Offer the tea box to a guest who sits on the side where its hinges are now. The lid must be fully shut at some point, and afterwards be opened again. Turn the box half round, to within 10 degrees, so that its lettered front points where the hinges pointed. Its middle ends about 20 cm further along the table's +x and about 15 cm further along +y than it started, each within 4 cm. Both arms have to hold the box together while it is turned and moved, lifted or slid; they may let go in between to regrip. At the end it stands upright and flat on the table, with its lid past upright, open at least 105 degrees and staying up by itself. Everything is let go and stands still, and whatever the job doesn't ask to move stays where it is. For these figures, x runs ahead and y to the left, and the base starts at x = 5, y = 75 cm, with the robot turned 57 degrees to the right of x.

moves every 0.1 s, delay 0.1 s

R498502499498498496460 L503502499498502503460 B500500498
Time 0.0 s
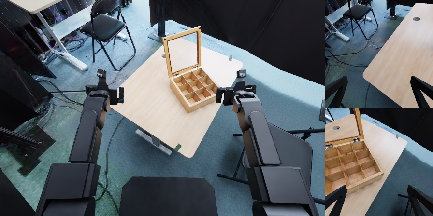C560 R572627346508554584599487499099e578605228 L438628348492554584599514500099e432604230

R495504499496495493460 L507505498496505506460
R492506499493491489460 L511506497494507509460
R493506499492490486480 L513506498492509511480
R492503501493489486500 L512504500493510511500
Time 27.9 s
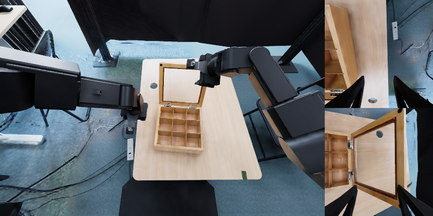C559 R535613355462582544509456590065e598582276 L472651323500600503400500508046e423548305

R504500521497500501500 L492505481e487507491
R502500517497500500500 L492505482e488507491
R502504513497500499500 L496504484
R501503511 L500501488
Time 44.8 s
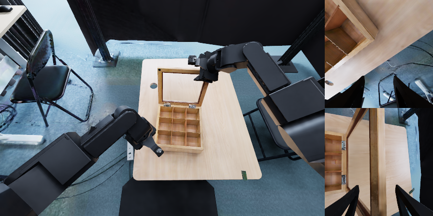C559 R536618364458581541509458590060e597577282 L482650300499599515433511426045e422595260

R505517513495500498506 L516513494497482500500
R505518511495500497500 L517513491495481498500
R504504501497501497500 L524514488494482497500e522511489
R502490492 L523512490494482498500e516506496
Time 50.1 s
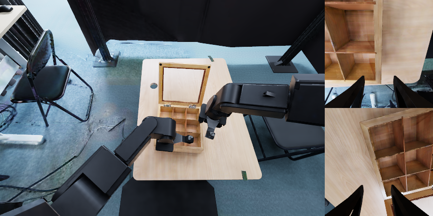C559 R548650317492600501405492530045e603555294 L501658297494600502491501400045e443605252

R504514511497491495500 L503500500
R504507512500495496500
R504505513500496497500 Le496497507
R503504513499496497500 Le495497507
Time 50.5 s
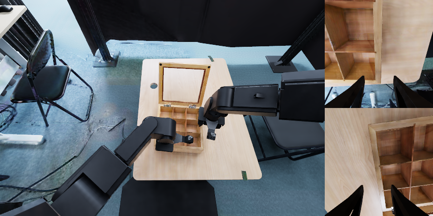C559 R548655316495600494402496520045e598554298 L502658297494600501492501400045e443605252

R503505514499496496500 L497500501
R501505514500495497500 L496501500
R503505514500495497500
R504504513500496497500
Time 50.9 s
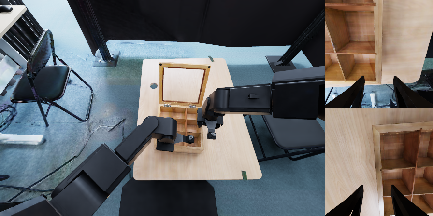C559 R548658316497599488401498514045e594554300 L502658297494600502491501400045e442604253

R503502514501497498500
R502499514 Le495497506
R502497514503500498500 Le496497506
R502496514503500498500 L499499502
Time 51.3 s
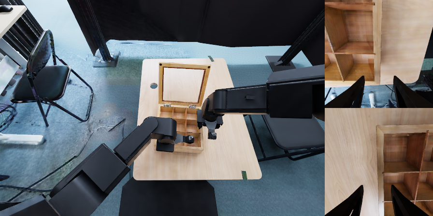C559 R549660315498599486401499511045e592554301 L502659296494600501492500400045e441604254

R500496513 L501498502
R500496514 L502499501
R500496513 L502499501
R501497510
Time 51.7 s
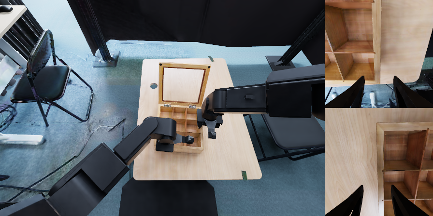C559 R549659317498599487401500511045e592554301 L501659296493600501491501400045e441604254

R501499505
R500500502
hold
hold
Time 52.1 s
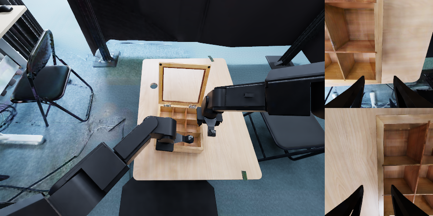C559 R549659319499599488401500511045e591554302 L501658297493600501491501400045e441603255

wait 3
R500511502500500500495 L500511502500500501495
R499521504500500500495 L499521503500500501495
R501530501499501500495 L497529502499500502495
R502535492498501499495 L497531499499500502495
R506531489498501498495 L496524497498500502495
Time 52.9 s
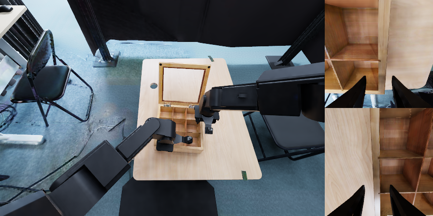C559 R548664323498600491400499510039e587556302 L501666298494600503491502400039e441603257

R504522492498501499495 L499517497498500501495
R502512494499501500495 L502508499500500500495
R502508493499500500495 L502503500500500500495
R500506491498500500495 L503500499500500500495
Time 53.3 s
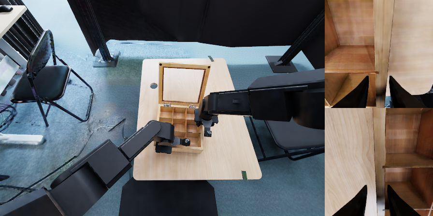C559 R549670323499600490401500510032e584560301 L500671298493600501491501400031e441602258

R501506491498500500495 L502500499500500500495
R501506491498500500495 L503500499500500500495
R501506491498500500495 L503500499500500500495
R501505492499500500495 L503500499500500499495
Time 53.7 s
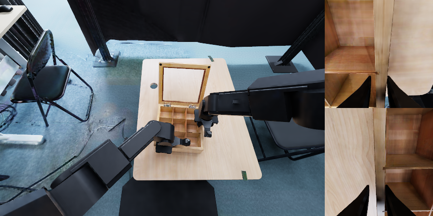C559 R549671322499599490401500510025e584560301 L500671298493600501491501400024e442603258

R501503496499501500495 L501501499500500500495
R500501497499500500495 L499501500500500501495
R501501498500501500495 L500501499500500500495
R501501499500501500495 L500501499499500500495
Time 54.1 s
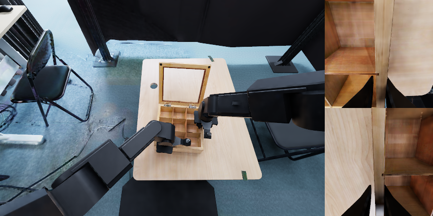C559 R548671321499599489400500510018e584561301 L501671298493600502491501400017e442603258

R500501498499500500495 L499501499500500500495
R499501498499500500495 L500501499500500500495
R501501499500500500495 L499501500500500500495
R502501500500500500495 L499500500500500500495
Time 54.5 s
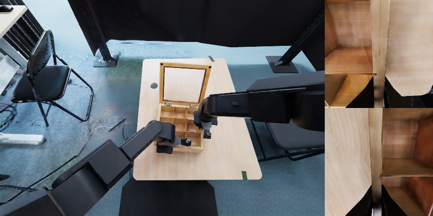C559 R548671321499599489401500510013e584561301 L501671298493600501491501400012e442603258

R500501499500500500495 L499501500500500500495
R500501499500500500495 L499501500500500500507
R500499497500502500507 L497499501500501500500
R500498495500503500500 L496498502500503500500
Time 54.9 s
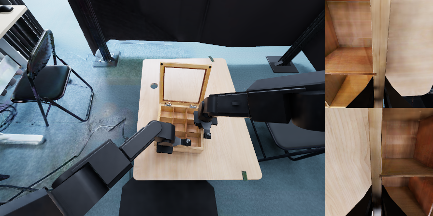C559 R548671321499599489401500510012e584561300 L501671298493600501491501400012e442602258

R498497491499506500500 L495496504500507500500
R498496488499509501500 L492495507500509500500
R496496486500512502500 L488496511501512501500
R496496484500514502500 L488497514501514500500
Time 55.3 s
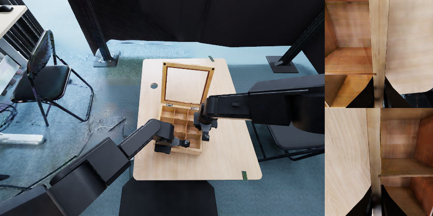C559 R548671317500599489402502520013e585563299 L499671298493600501482500402012e440601261

R494496485500515503500 L487497516501515500500
R493496486500514503500 L487497517501515501500
R491496486500514502500 L488497517501515501500
R490496486500514502500 L489497518501515501500
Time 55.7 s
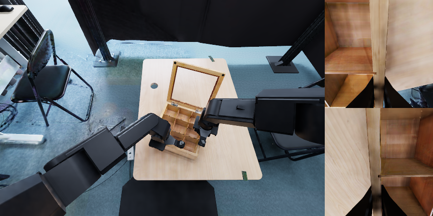C559 R547671311498599490408502539013e591567294 L496671302495600502462500407012e437596269

R488496486500514503500 L489497518501515501500
R488496486500514503500 L491497518501514501500
R487496486499514503500 L491497517501515501500
R486496486500514503500 L492497518501515501500
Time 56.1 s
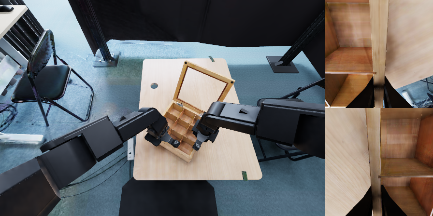C559 R545671306496600491418502557013e595574287 L493671308496600504444500417012e436590278

R485496487500515503500 L492497518501515501500
R485496487500515503500 L494497518501515501500
R485496489500514503500 L494497518501515501500
R483496490500514503500 L495497518502514501500
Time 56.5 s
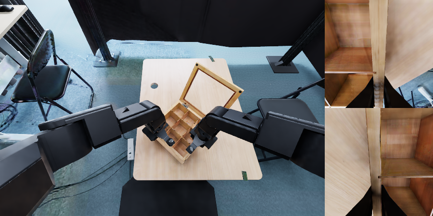C559 R542672300494600492432502573013e597581277 L491671313497600504427501431012e437582288

R484496492501514503500 L496497519502514502500
R484496493501514502500 L496497519501515502500
R484496493501515502500 L495497521501515502500
R484496495501515502500 L495497521502514502500
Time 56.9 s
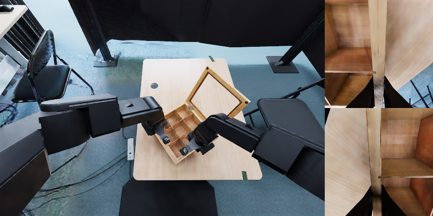C559 R537672295493600494448502586012e596589267 L491671319499600505415502448012e440575296

R484496495500515502500 L497497520502514502500
R484496496501515502500 L498498520501514502500
R484496497501515502500 L500497521501514503500
R484496497501515503500 L501497520502514502500
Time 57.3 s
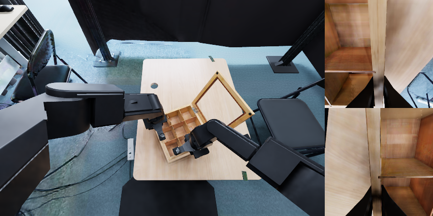C559 R532672292492600495467502594012e593596257 L491671324500600506406502466012e445568301

R483496498501515503500 L501498520502514502500
R482496497501515502500 L501498519501514502500
R482496499501515502500 L503498519502514502500
R481496499500514502500 L503498518502514502500
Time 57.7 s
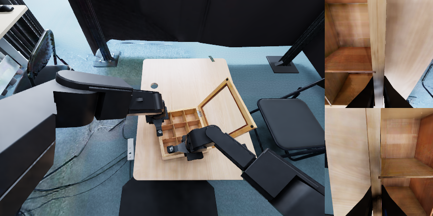C559 R527672290491600498487501599013e589601249 L494671330501600506401502487013e452564305

R481495500500515502500 L505498517501514502500
R481495502501515502500 L506498518501514502500
R482495503501515502500 L507498517502514501500e513499501
R482495503501515502500 L508498516502514501500e510502499
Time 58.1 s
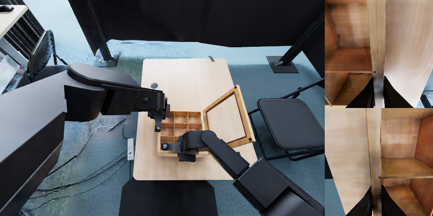C559 R522672289491600500507501600012e583604242 L497671335502600507400502509013e459561306

R482496503501515502500 L508500512500511501500
R485496503501514502500 L508500513500510501500
R490496504501508501500 L506500510501507501500
R491497505501507501500 L504500508501506501500e503506497
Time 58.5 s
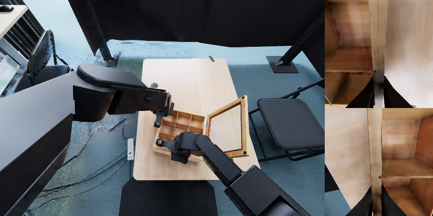C559 R516672289490599501526501596012e577607237 L501671339503600506404502526012e463562306

R491497507502508501500 L504500508501507501500e501507496
R491498505501508501500 L505502507500503499500
R492498504500506501500 L504502506500504500500
R492499504501506500500 L504502506501504500500
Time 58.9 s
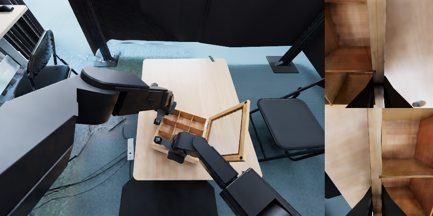C559 R513672290490599503537501593012e573608235 L504670342504600506407501537012e465563305

R492500505501507500500 L504502506501505501500
R492500503500506501500 L504502505501505501500
R495500502500503501500 L503502503e502507496
R498500501 L500502501e498507497
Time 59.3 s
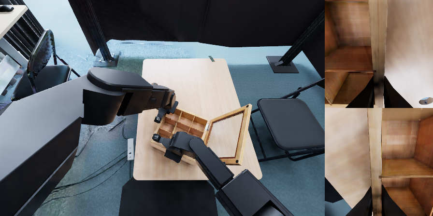C559 R511672291490599505543500590012e571608235 L505671343503600507411499546013e468564304

L500503498499497499500
L499502498
L498503499
L499503499
L498502499
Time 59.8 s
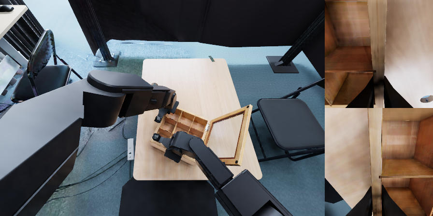C559 R511672291490599505543500590012e570608234 L506671343503600507410500544012e468564304

L497502499
L498502498
L499502498
R500500500500500500534 L500502498499499500534
R499499500500500500534 L500502498499500500534
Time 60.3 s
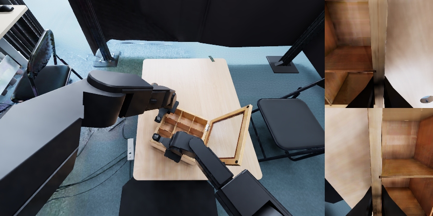C559 R511672291490599505543500590017e570608234 L506671344503600507410500544017e468565304

R500498502500501500523 L499500499500500500524
R500496505501501500505 L501498500500500500506
R500488504 L503488500
R500479504 L503479500
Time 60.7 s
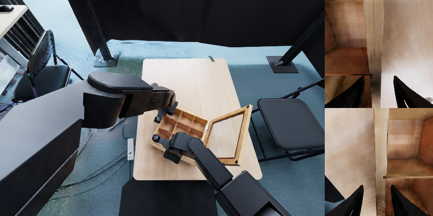C559 R512672290492600503543501590045e570609233 L505671343502600507409499542045e466564305

R496465506507500502500 L500466504e470480513
R494457507512500503500 L494456511e465473515
R491465505514500502500 L486465515
R488477504513500502500 L482478513
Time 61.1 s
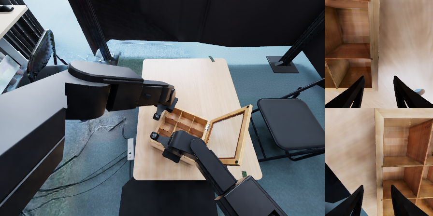C559 R509660291491599514544491589045e570609230 L503660344503600507410500543045e458559308

R489487500510499501500 L479488511
R494492500506499501500 L486492508
R494493501504499501500 L489492510
R496494503504500501500 L490493510
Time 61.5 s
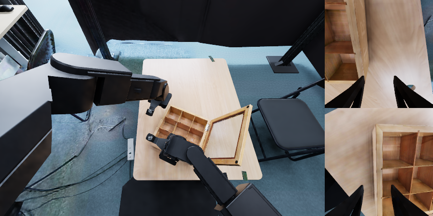C559 R507658291491597522543484589045e569609227 L497658346503600506410500543045e452556309

R495495501504500501500 L486494512
R496495500503500500500 L484494513
R495495500 L487494512
R494494502503500501500 L487494512
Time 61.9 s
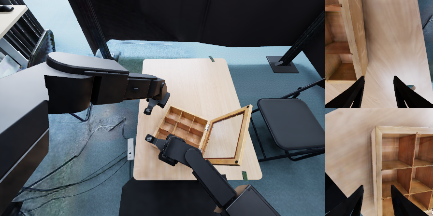C559 R506658291491596525543481588045e569609227 L495658347504600505410502544045e451556309

R494494503504500501500 L486494512
R495495501503499501500 L486494512
R495495500 L488494512
R497495501 L491494511
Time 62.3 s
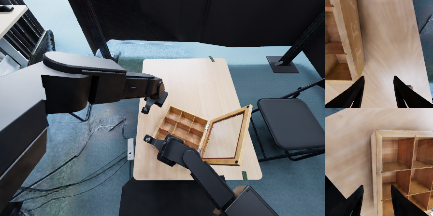C559 R505658291492596527543479588045e569609227 L492658348505600505410502544045e449555309

R497495501 L493494509
R498495502 L494494508
R498495502 L494494508
R498496501 L496495506
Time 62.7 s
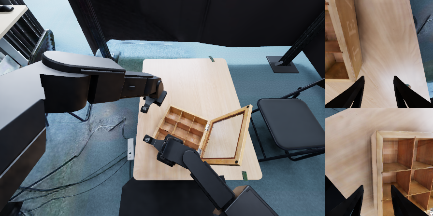C559 R505658291491596528543478588045e569609227 L491657349504600506410501543045e449555309

R499498501 L498498503
hold
hold
hold
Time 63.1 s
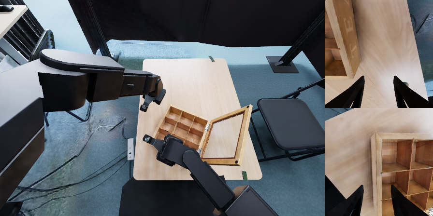C559 R504657292491595528543478588045e569609227 L491656350504600507410501543045e449554309

hold
hold
hold
hold
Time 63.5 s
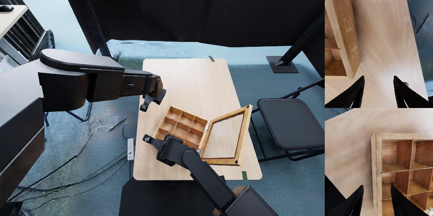C559 R504657292491595528543478588045e569609227 L491656350504600507410501543045e449554309

hold
hold
hold
hold
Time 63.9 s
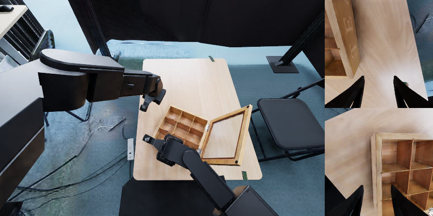C559 R504657292491595529543478588045e569609227 L491656350504600507410501543045e449554309

hold
hold
hold
hold
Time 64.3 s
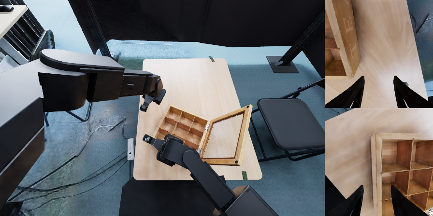C559 R504657292491595529543478588045e569609227 L491656350504600507410501543045e449554309

done
